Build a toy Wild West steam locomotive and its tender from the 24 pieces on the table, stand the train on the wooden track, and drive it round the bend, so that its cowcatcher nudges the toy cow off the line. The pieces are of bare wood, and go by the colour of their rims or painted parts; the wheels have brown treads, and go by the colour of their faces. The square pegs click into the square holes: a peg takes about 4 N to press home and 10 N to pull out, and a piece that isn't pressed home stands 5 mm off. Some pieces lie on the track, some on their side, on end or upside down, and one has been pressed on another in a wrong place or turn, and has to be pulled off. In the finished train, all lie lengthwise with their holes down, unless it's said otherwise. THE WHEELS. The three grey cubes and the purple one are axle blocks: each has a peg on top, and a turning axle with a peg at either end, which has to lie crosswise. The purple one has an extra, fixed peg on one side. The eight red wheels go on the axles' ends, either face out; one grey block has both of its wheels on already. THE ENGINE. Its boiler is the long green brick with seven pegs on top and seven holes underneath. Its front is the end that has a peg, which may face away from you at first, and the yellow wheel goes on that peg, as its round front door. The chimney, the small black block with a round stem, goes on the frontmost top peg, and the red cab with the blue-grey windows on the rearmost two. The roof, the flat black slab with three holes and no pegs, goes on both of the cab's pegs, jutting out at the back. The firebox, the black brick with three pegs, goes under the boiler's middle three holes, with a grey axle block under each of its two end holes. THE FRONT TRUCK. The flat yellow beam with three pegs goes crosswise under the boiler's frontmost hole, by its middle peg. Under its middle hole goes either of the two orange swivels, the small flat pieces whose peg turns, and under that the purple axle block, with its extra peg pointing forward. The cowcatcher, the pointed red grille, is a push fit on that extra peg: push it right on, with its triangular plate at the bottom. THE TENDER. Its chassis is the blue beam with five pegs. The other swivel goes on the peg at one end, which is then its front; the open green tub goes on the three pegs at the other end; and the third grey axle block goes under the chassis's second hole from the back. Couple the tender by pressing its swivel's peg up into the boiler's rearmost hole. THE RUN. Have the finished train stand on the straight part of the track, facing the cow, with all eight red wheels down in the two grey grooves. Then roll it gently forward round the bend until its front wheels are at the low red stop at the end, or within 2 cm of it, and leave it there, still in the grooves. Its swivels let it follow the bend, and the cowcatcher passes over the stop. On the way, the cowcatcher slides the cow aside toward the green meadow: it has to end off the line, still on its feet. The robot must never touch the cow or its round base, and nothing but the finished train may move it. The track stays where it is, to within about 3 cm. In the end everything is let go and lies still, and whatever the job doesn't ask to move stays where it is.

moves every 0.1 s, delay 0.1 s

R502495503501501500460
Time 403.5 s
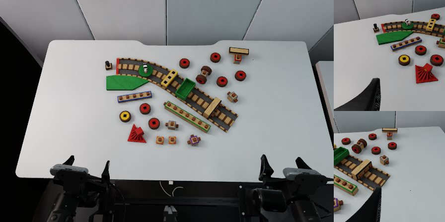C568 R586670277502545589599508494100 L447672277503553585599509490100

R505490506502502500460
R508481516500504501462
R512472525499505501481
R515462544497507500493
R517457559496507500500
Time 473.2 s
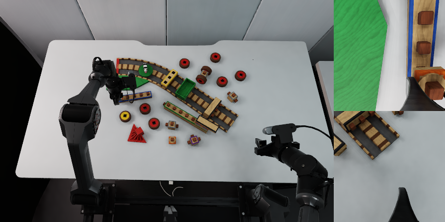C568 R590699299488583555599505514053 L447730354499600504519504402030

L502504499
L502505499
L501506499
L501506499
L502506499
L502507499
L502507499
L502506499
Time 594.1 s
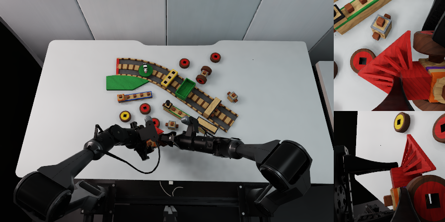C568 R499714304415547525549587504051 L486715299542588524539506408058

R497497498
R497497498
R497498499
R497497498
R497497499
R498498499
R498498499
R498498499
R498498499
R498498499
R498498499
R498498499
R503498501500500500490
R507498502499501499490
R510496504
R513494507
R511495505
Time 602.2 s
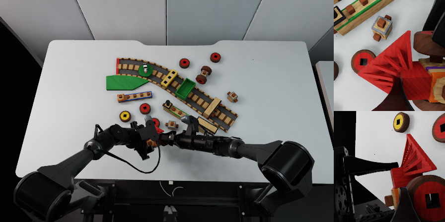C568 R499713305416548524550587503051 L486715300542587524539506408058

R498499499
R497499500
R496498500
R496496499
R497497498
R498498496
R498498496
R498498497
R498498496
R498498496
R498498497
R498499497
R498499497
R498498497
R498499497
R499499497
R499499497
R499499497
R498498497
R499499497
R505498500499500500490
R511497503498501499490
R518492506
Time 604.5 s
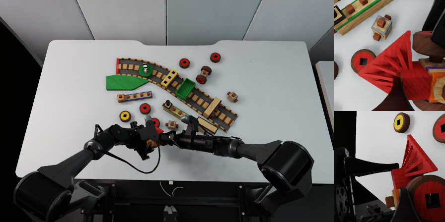C568 R499713305415548524550587502051 L486715299543587524539506408058

R525488510
R527488512 L497501501
R528489514500503499490 L495503500
R522492513500503499490 L495503500
R518495512500503500490 L496503500
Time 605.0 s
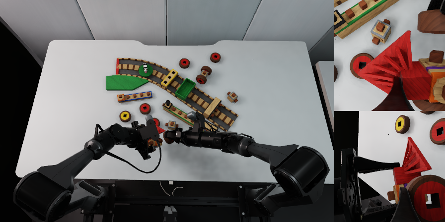C568 R506708306415548522549587503051 L488714299544587523539505408058

R513497509499503500490 L496503499
R510498508499504500490 L497503499
R509499507499504500490 L497503499
R508500507500504500490 L497502499
R508500507500504499490 L498501500
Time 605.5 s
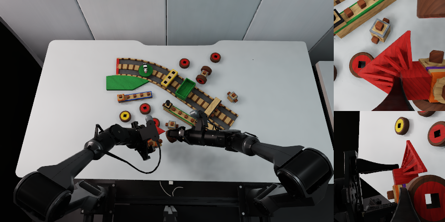C568 R507707307414547521549587503051 L487714299544587523538505408058

R508500508500504499490
R507500507500504499490
R506502505
R503502503
R502501502
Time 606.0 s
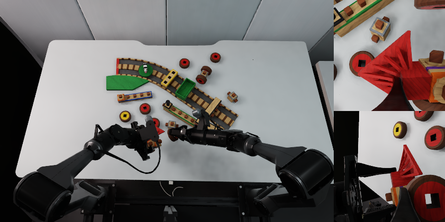C568 R509707308415547524549587502051 L487714299543587523538506408058

hold
hold
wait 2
R502498499499499501490 L499501498500501499490
R503497499 L497502496499501499490
R512492504500500500490 L488508494499503500490
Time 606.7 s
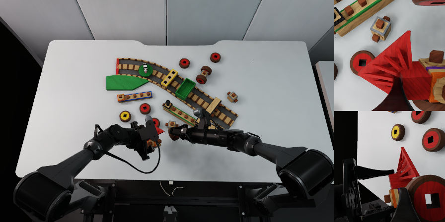C568 R510707309416548525550587500051 L486715299543587524537507407058

R519488509501500500490 L480512492499505501490
R501488514497507505490 L479504514504517509490
R479490516493514509490 L482494537509528516490
R465494516489519512490 L485491543509527517490
R464501516487521511490 L486492538507521515490
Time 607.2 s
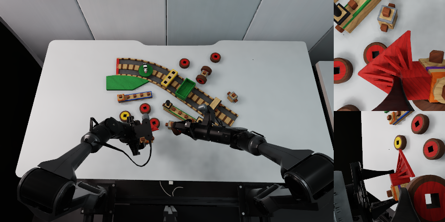C568 R511703313416544532544589491051 L478716306537590523518517403058

R468512511485521508490 L491497521503512509490
R471518506484521506490 L495499512501506505490
R473524500483521504490 L499500505499503502490
R475527496483521502490
R476524495487515501490
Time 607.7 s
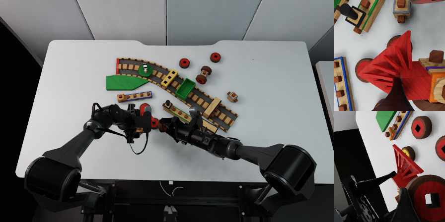C568 R497709315425545549524587456051 L474714315531592524501525403058

R477519495492509500490
R482511497497503500490
R486506498
R491504499
R493503499
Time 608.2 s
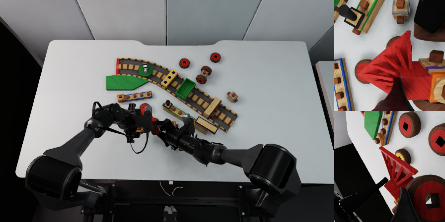C568 R491714314430548552519583448051 L474715315531592523501524403058

R495502499
R495502498
R495502498
R496502498
R497501499
R498500500
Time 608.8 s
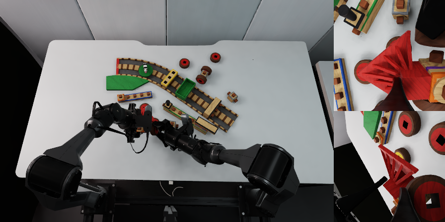C568 R490714314429549552520583448051 L474715315531592523501523403058

hold
hold
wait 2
R498499500502498501490
R496499500503498501490
R496499500
